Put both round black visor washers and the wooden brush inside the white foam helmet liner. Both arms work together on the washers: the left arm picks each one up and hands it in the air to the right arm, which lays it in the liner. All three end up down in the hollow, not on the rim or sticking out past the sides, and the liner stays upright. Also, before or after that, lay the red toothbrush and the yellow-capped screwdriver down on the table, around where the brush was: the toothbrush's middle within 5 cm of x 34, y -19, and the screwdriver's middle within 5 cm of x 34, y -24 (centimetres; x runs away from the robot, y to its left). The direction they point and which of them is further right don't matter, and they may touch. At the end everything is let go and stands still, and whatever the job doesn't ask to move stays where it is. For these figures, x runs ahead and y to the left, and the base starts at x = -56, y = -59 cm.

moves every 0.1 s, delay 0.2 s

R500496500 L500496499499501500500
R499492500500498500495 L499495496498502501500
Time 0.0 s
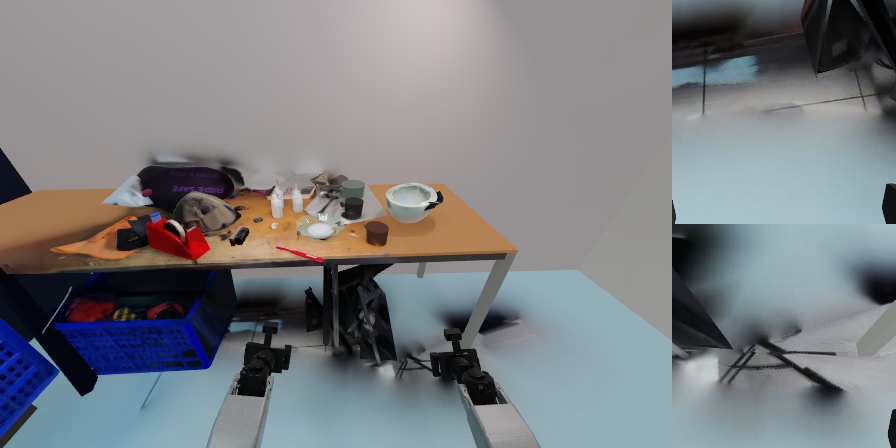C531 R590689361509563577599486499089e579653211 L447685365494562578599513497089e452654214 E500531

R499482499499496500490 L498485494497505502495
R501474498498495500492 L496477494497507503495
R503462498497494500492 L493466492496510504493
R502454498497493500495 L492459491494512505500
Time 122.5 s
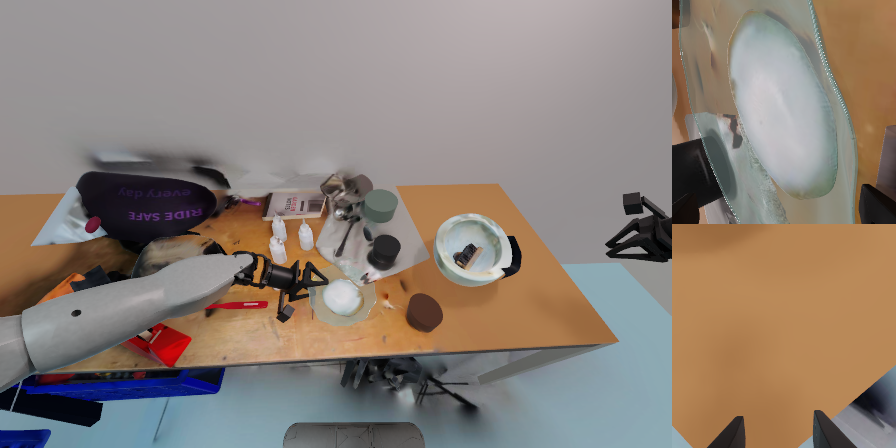C549 R659613327470593523563501578028e675551206 L491653326584554503446584500068e371584255 E500548

L485509498499500513500
L482510497499501516500
L480508498500500514500
L484508497500500511500
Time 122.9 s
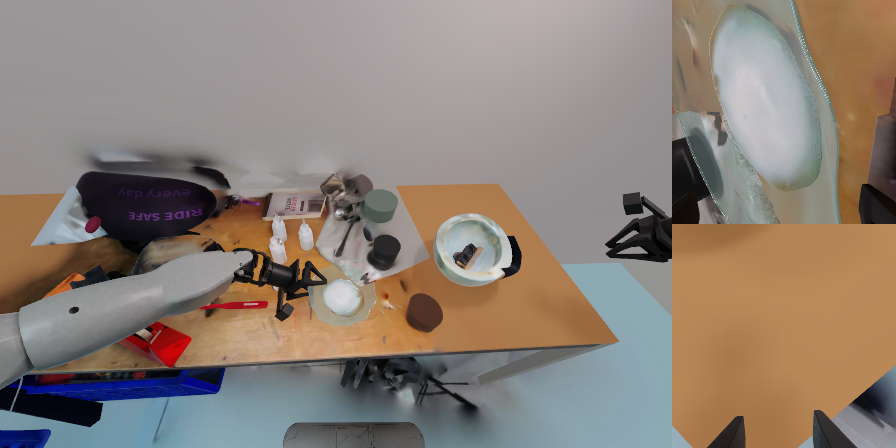C549 R659613327470593523563501578028e675551206 L489654327579561503439579500068e371583256 E500548

L486508497499500508500
L487508497499500506500
L485508497499500506500
L485508497499500506500
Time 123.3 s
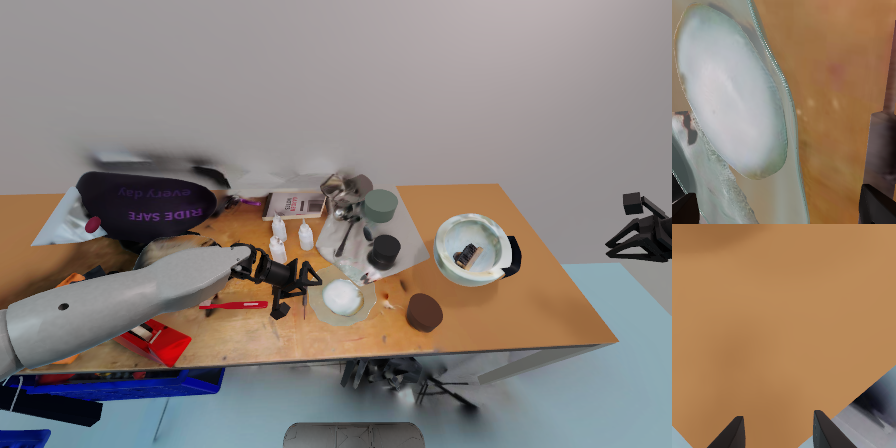C549 R659613327470593523563501578028e675551206 L485655327572569503431572500068e370581256 E500548

L485508497499500506500
L487508497499500506500
L489508496499500505500
L491508496499500504500
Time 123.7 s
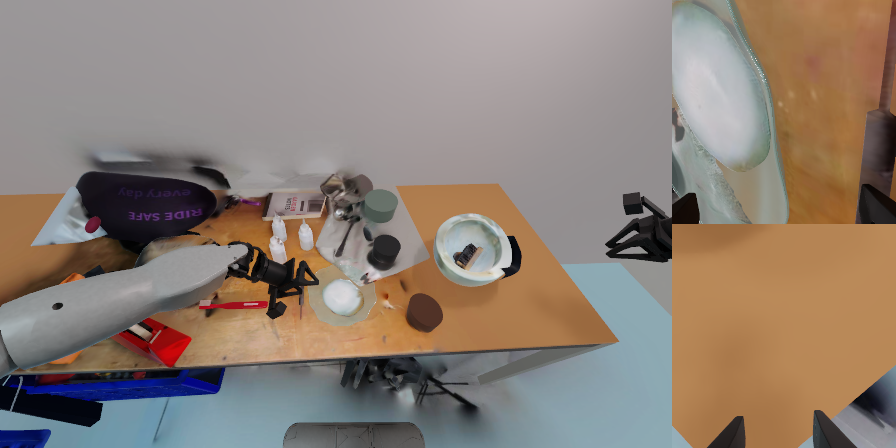C549 R659613327470593523563501578028e675551206 L482655327570572503428570500068e370580255 E500548

L493507496
L493507496
L494507496
L494507496
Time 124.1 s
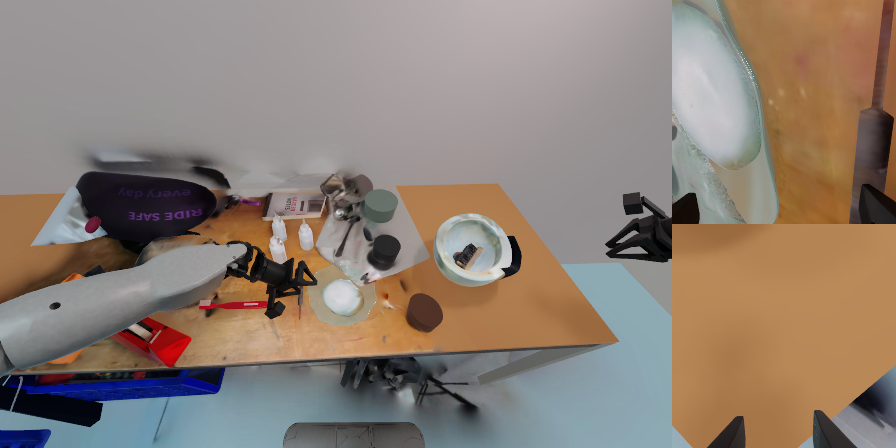C549 R659613327470593523563501578028e675551206 L481655327568573503427568500068e370579255 E500548

L494507497
L495506497
L495506497
L495506497
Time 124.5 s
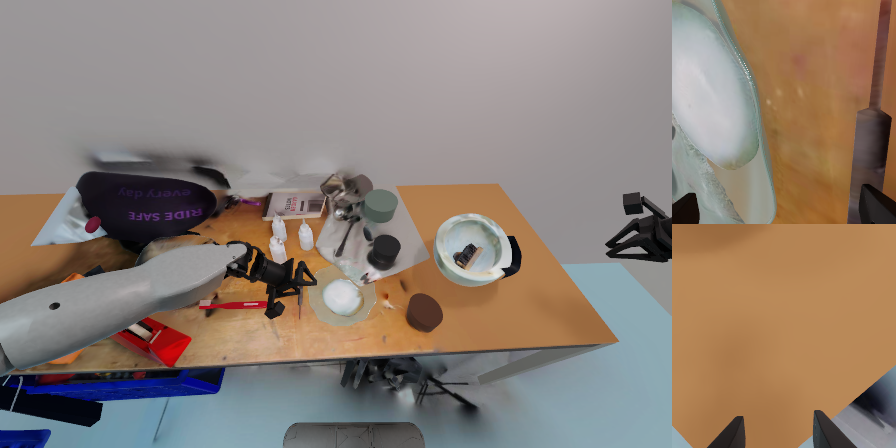C549 R659613327470593523563501578028e675551206 L481655327568573503427568500068e369579255 E500548

L495506497
L495506497
L495506497
L496505497
L496505497
L496505497
L496505497
L496505497
L496505497
L496505498
L496505497
L496505497
L496505497
L496505497
L497505497
L497505497
L497505498
L497505497
L497503497
L497501497
L497496497500500501496
L501488498
L502476502500500500486
L503471502500500501486
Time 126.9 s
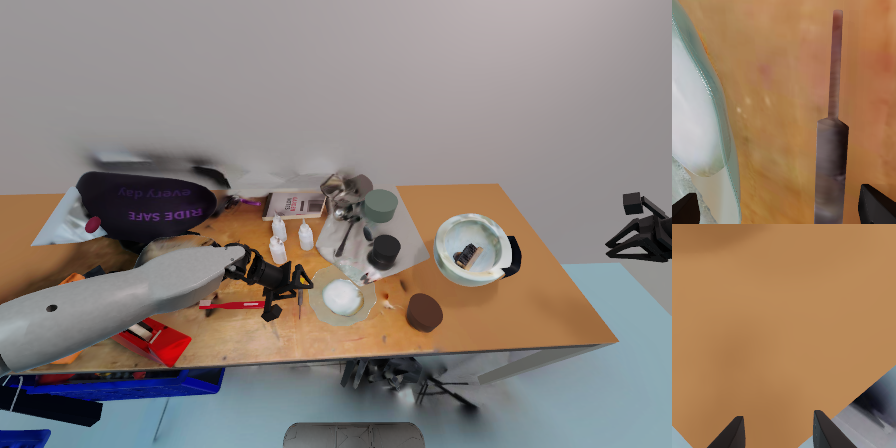C549 R659613327470593523563501578028e675551206 L478658326565576502424565499066e369579254 E500548

L501466504501500504486
L498464506502500506486
L496465504502500509486
L494467503502499511486
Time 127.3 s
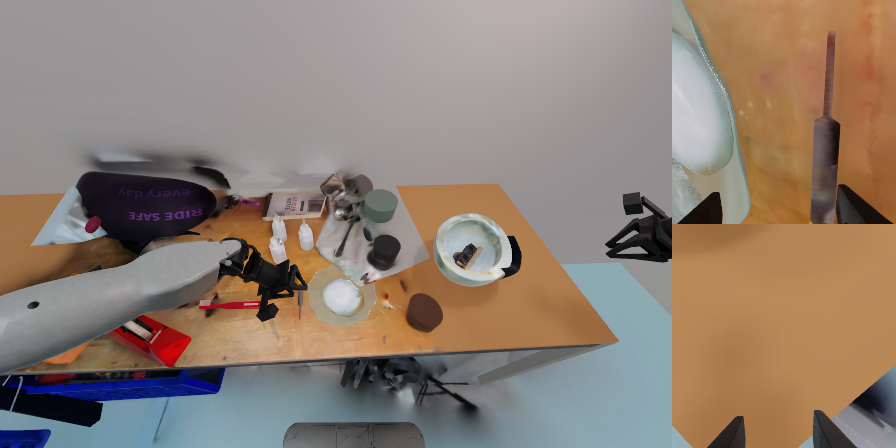C549 R659613327470593523563501578028e675551206 L475652324558581500419558497045e368576254 E500548

L494469502501499513489
L494471503501500513494
L498476504502500511500
L500482502501500509500
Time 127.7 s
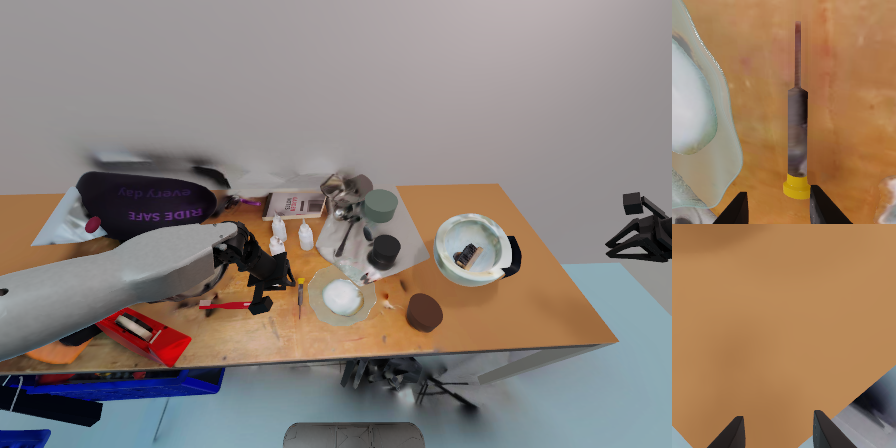C549 R659613327470593523563501578028e675551206 L469644324540592501408540496026e367571255 E500548

L505491500500500506500
L508497502501500503500
L510502502
L510504501501501499500
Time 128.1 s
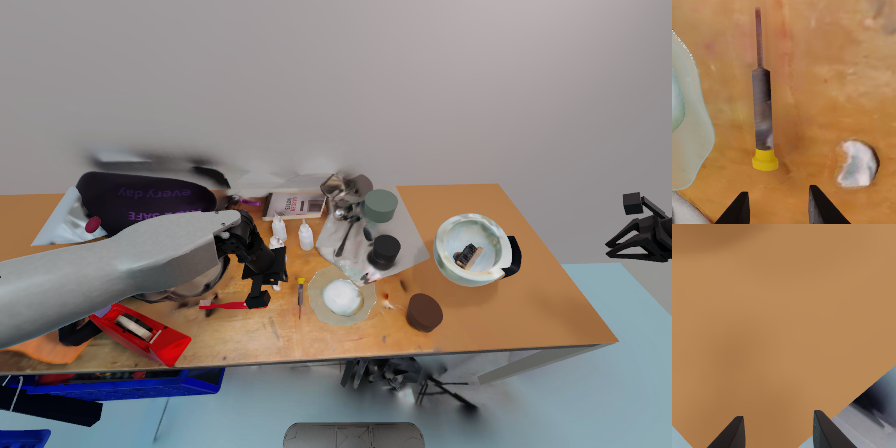C549 R659613327470593523563501578028e675551206 L466640325525597502403525495025e368569258 E500548

L509503501
L509500502
L509499504
L509500503
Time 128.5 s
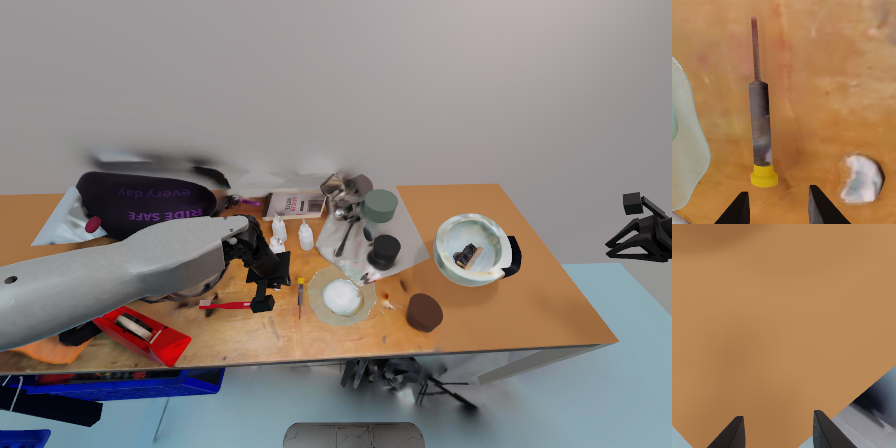C549 R659613327470593523563501578028e675551206 L467644324523597502403523496025e369570259 E500548

L510501502e504508502
L509500502e503508501
L509500501
L507499501
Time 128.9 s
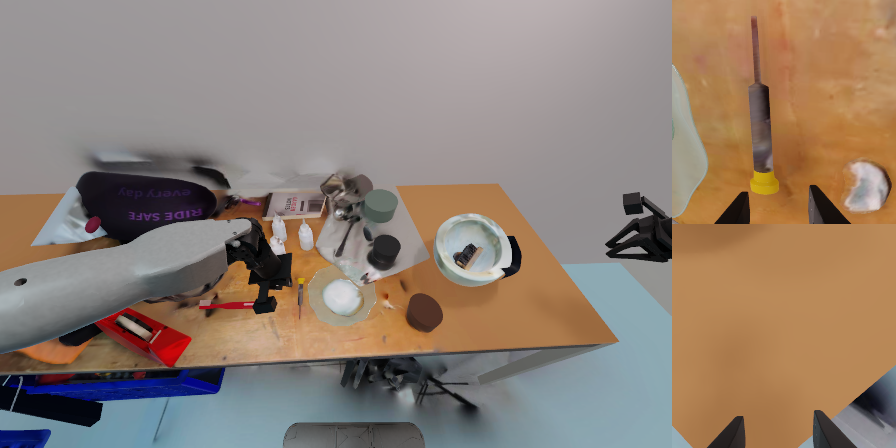C549 R659613327470593523563501578028e675551206 L468646324524597502403524496025e369572260 E500548

L507494503
L507493504
L507493504
L507493503
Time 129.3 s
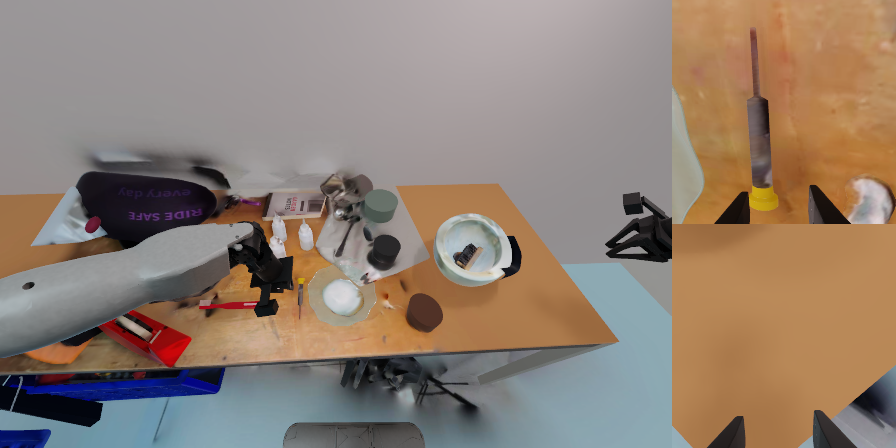C549 R659613327470593523563501578028e675551206 L469648323524597501403524496025e370574260 E500548

L506492504
L507492504
L507492504
L507493503
L506493503
L506493503
L507492504
L507492504
L508495504
L510499504
L515505506501501497500
L518511506501502497500
L519514504501501496500
L517513503500501496500
L515509503501501497500
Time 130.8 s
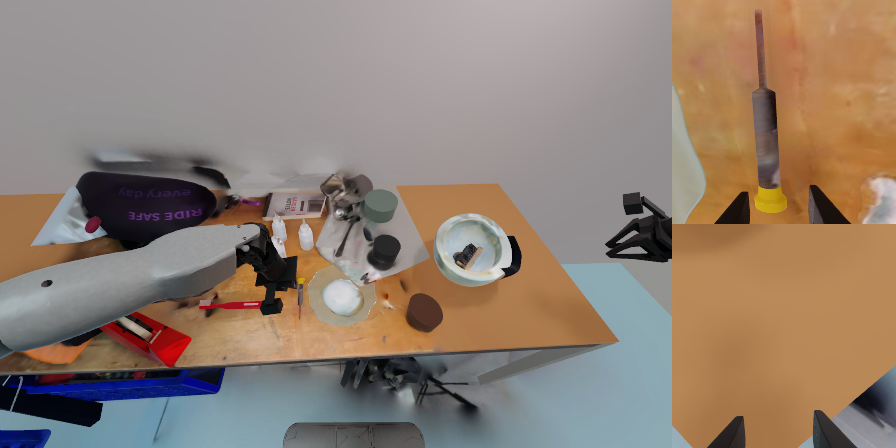C549 R659613327470593523563501578028e675551206 L471652325524597502403524497025e372576262 E500548

L512502504
L512500503501500497500
L510500503500500497500
L510502503500500497500
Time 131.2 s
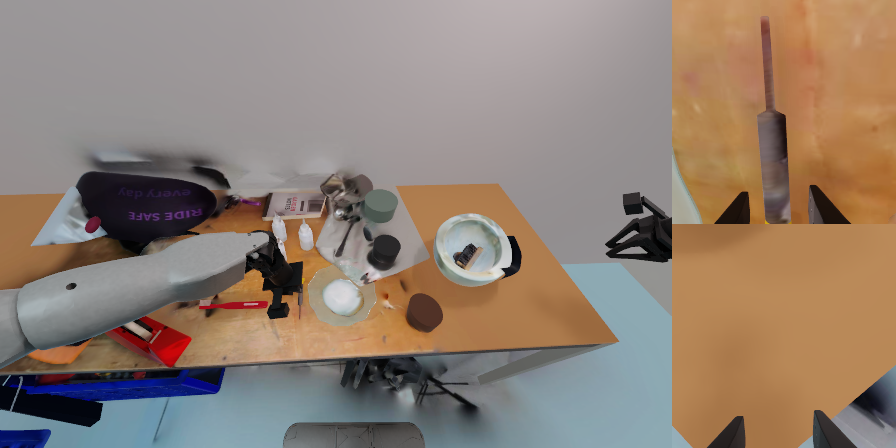C549 R659613327470593523563501578028e675551206 L473657325524597502403524498025e374579264 E500548

L510501503501500497500
L510500503501500497500
L510500503501500497500e504507500
L509499503501500497500e503507500
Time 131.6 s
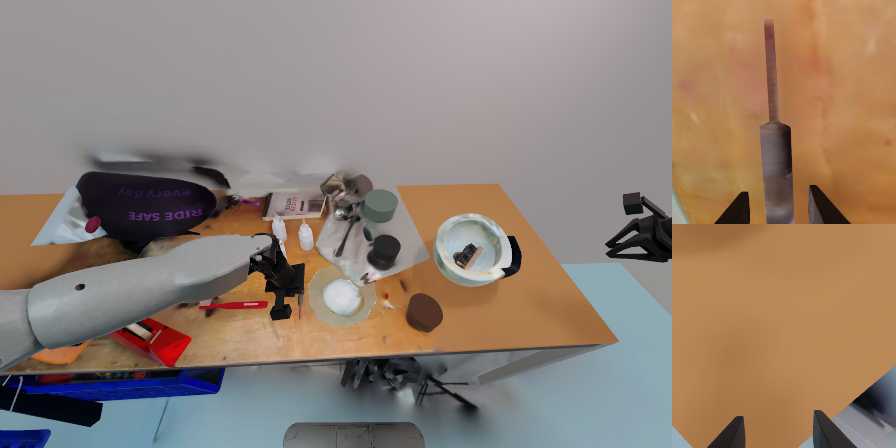C549 R659613327470593523563501578028e675551206 L474660325524597502403524498025e375580264 E500548

L508498501
L507496501500500497493
L507493504501500498493
L507493504501500498487
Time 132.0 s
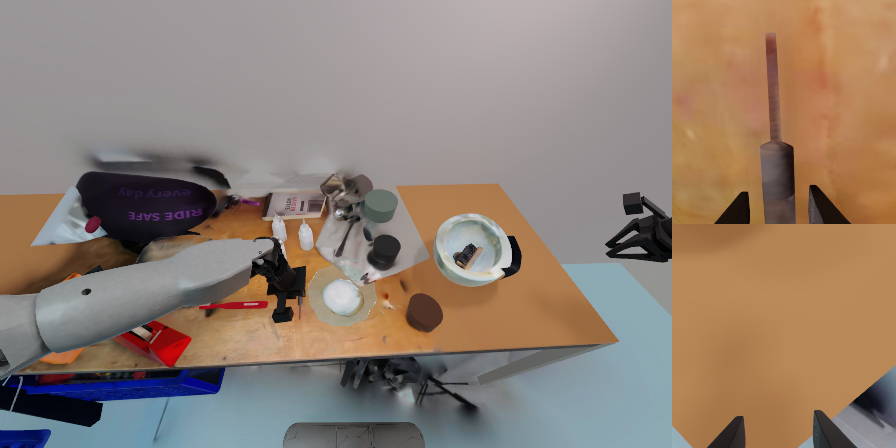C549 R659613327470593523563501578028e675551206 L475663325525597502403525498024e375582264 E500548

L508493504501501497489
L508493504501501497491
L507493504501500497492
L507493504501500498495
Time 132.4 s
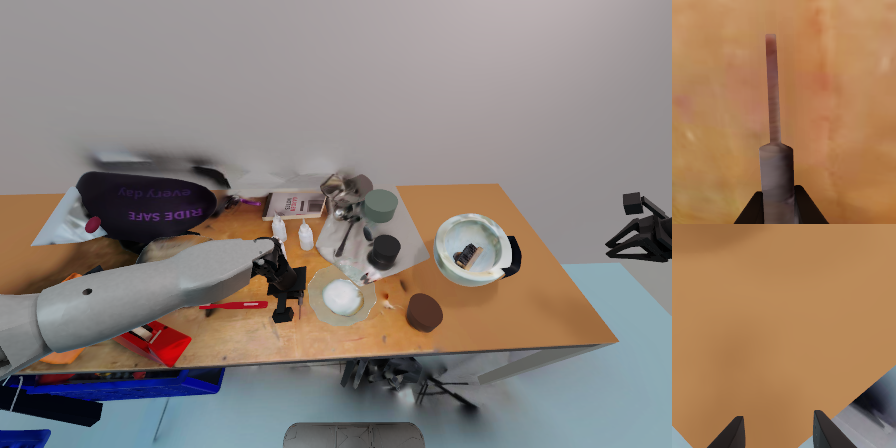C549 R659613327470593523563501578028e675551206 L475663325525597501403525498013e376583264 E500548

L507493504501500498495
L507492504
L507493504
L506493504
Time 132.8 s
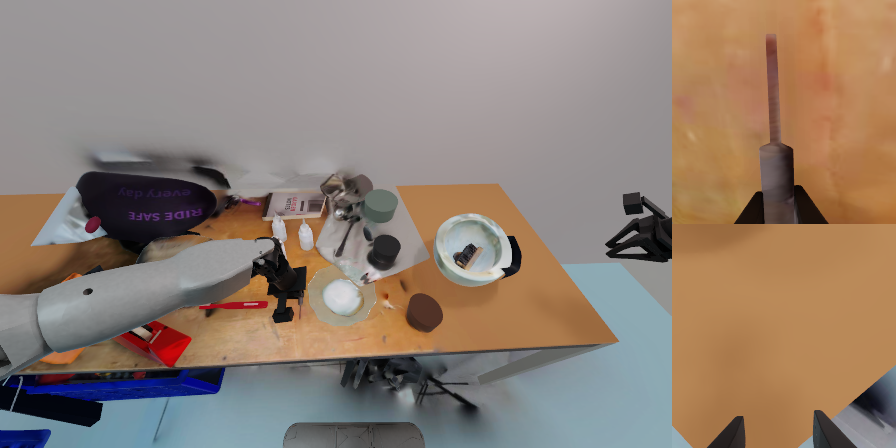C549 R659613327470593523563501578028e675551206 L475663325525597501403525498012e376582264 E500548

L507493504
L507493504
L507493503
L506493503
L506493504
L507493504
L507493504
L506493504
L506493504
L506493503
L506490503
L506488504
L505481504
L504474504501500497490
L504470504501500497490
L502470505502500497490
L504476504501500497490
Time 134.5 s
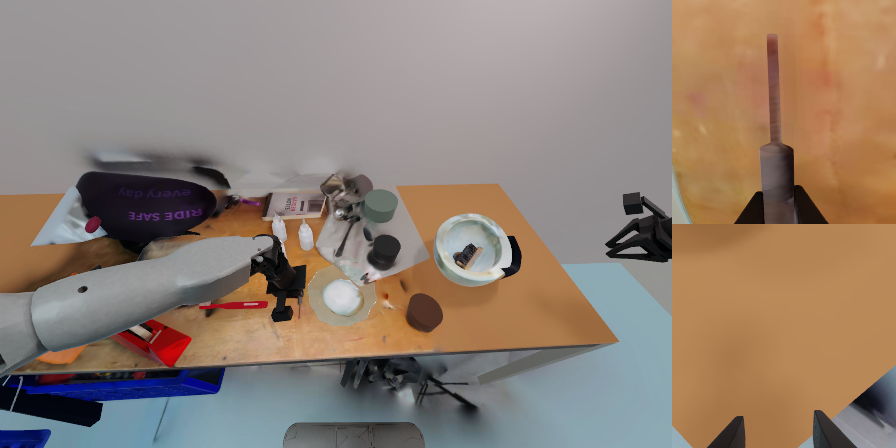C549 R659613327470593523563501578028e675551206 L475659324524597501403524498012e375581264 E500548

L505481503
L506487503
L506489503
L506491503
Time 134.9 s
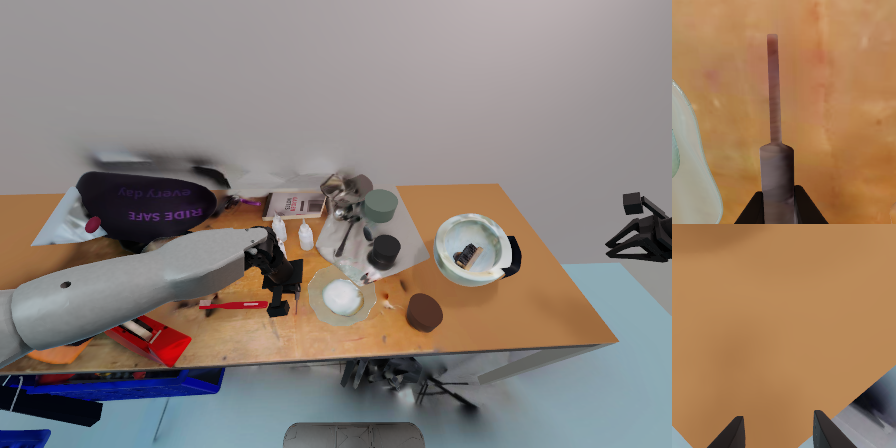C549 R659613327470593523563501578028e675551206 L474654325525597501403525498012e374579263 E500548

L506491503
L506491503
L507491503
L507491503
L505493503
L505493502
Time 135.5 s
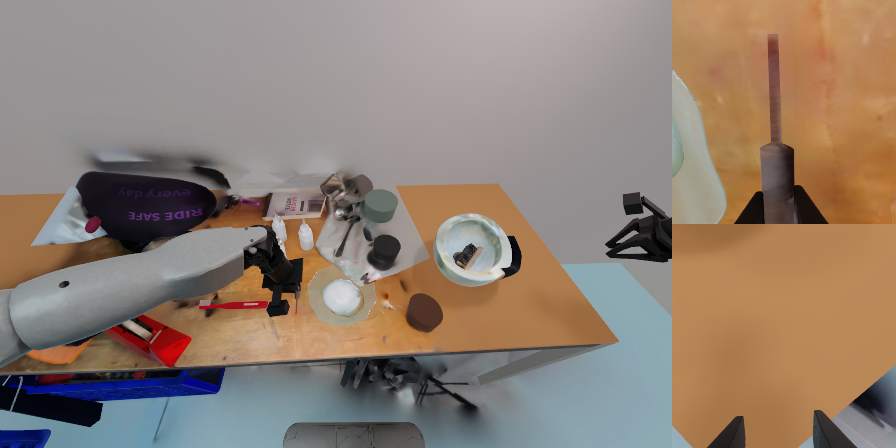C549 R659613327470593523563501578028e675551206 L474653325525597501403525498012e374579263 E500548

L505493502
L505493502
L505494502
L505494502
L504495501
L504495501
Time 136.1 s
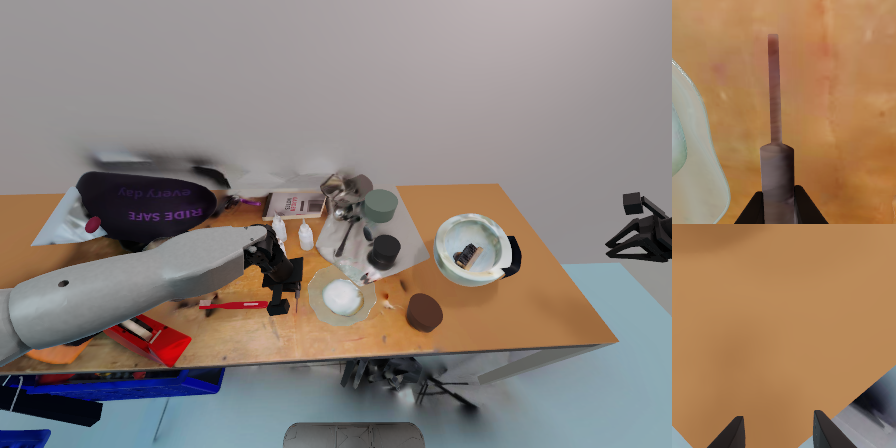C549 R659613327470593523563501578028e675551206 L474653325525597501403525498012e374578263 E500548

L504495501
L504495501
L503496501
L503496501
L502496501
L502496501
L502496501
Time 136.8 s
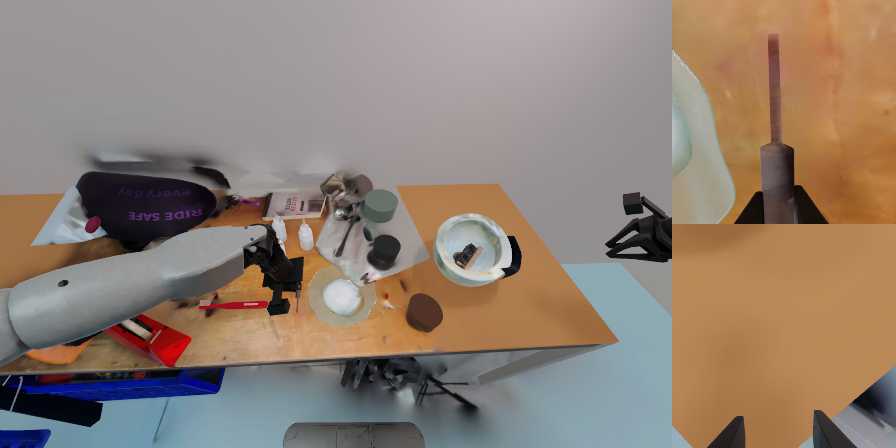C549 R659613327470593523563501578028e675551206 L475652325526597501403526498012e374578263 E500548

L502497501
L502497501
L502497500
L502497500
L502498500
L501498501
L501498501
L501498501
L501498501
L501498501
L501498501
L501498501
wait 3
L498499499500498500490
L497499498500497500490
L495499496500493500490
L491499495500490500490
L487500493500486500490
L484501491499483501490
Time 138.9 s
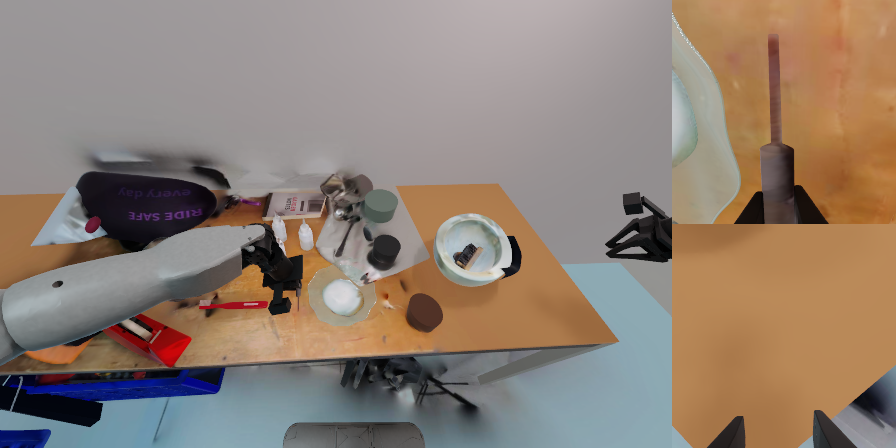C549 R659613327470593523563501578028e675551206 L475651326527596504404527492013e373578262 E500548

L483502488499482501490
L483501489499482500490
L483500489499482500490
L482501489499481500490
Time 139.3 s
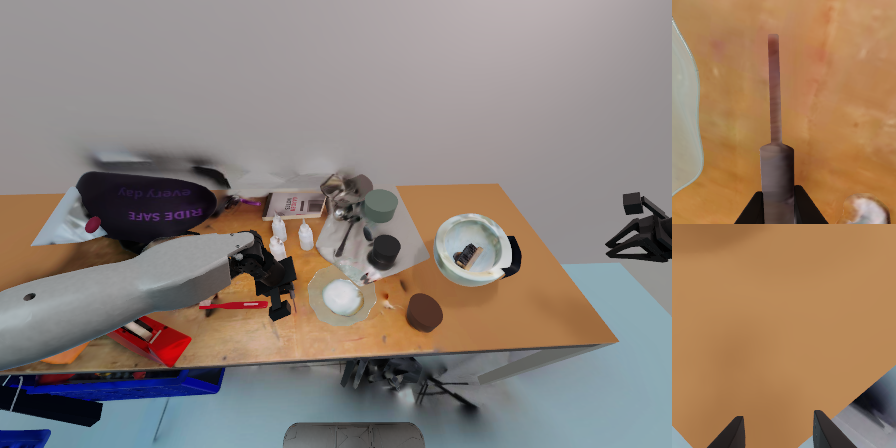C549 R659613327470593523563501578028e675551206 L469651323525596510409527470013e369576256 E500548

L483501489499481500490
L484501488499481500490
L484501489499481500490
L484500489499482500490
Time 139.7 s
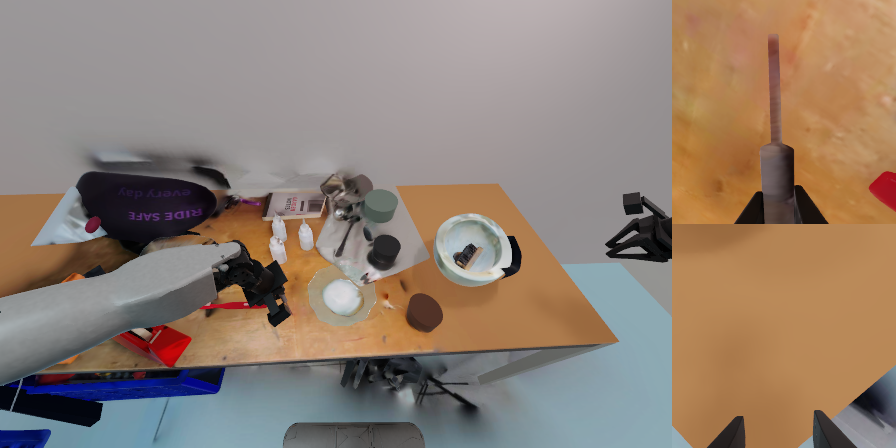C549 R659613327470593523563501578028e675551206 L463651320522596516420527446013e365574249 E500548

L483500489499482500490
L483500489499481500490
L483501489499481500490
L484501489499482500490
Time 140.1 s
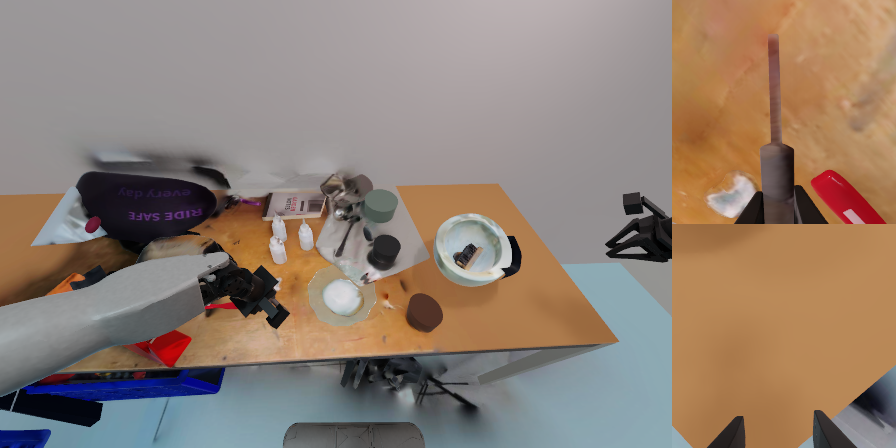C549 R659613327470593523563501578028e675551206 L457651317518596521437527427013e362572243 E500548

L484501489499482500490
L484500490499481500490
L483500489499481501490
L483500489499481501490
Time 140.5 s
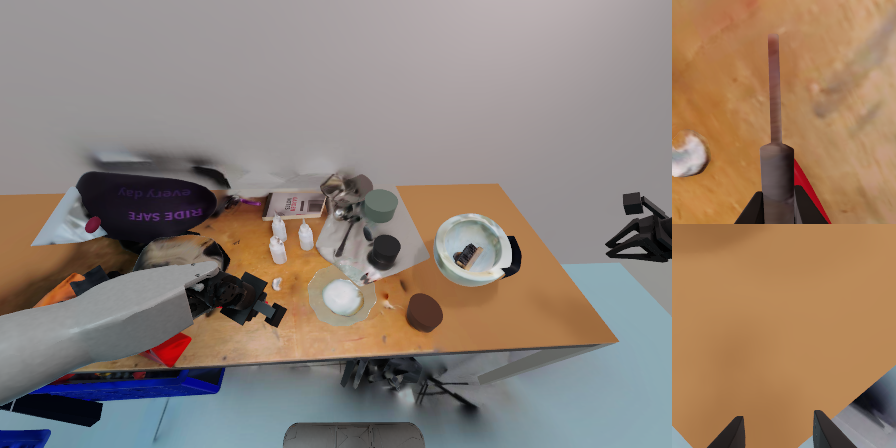C549 R659613327470593523563501578028e675551206 L451651314513596524459527413013e360570238 E500548

L484501489500482500490
L484501489500482500490
L486504489499484500490
L488507490498486500490
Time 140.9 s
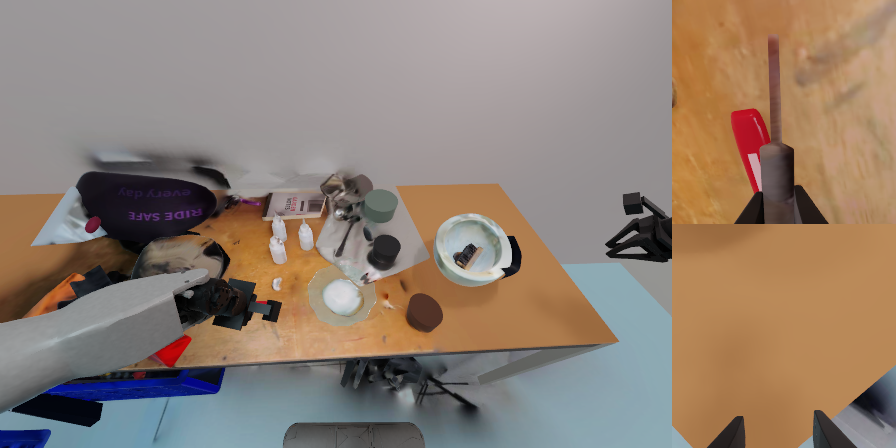C549 R659613327470593523563501578028e675551206 L445651311506596527483528405013e359568234 E500548

L491510493499490500490
L494512495499494501490
L496509496499497501490e501505496
L498508498e501506497
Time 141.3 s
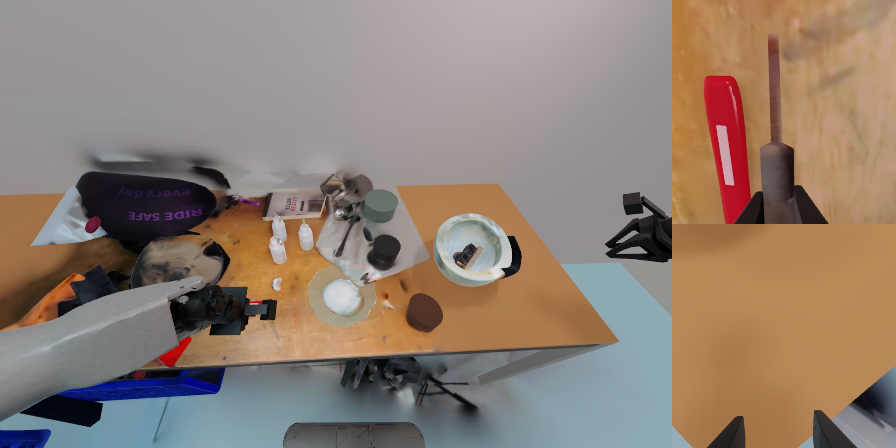C549 R659613327470593523563501578028e675551206 L441654308502596527500527404013e358568231 E500548

L500510496
L500514493
L500510495
L500506499
